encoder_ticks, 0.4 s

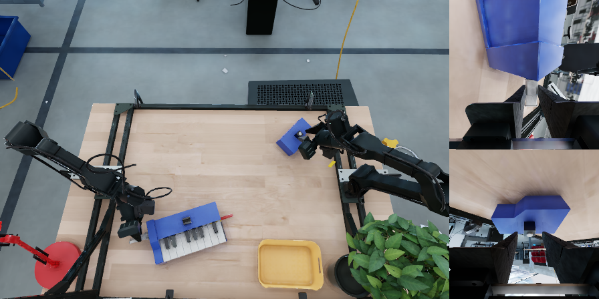R joints -51 51 20 -15 -5 175, 196 -286 90, 49 51 -71, -72 69 0, 41. L joints -24 56 9 -3 35 -55, -180 308 50, -73 -24 -63, -60 -20 77, 20. Camera -293 -2 1013, 42 2 -91, 1 -100 -2
1468,2625,2280,1874,1989,4037,41,1776,2686,2148,2018,2445,1417,20

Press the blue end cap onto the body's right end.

1470,2658,2273,1912,1991,4036,42,1776,2686,2148,2018,2445,1417,7
